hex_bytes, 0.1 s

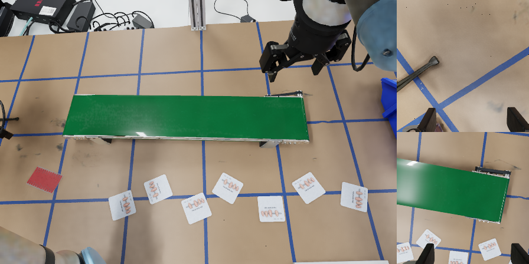R 173 451 326, 1 100 6, 99 -2 14, 87. L -698 749 352, 2 100 2, 85 -1 -53, 79. Camera 811, -5 91 40, 100 5 0

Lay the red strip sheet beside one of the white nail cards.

80080080080080080001F7B98738097F980A6C6196
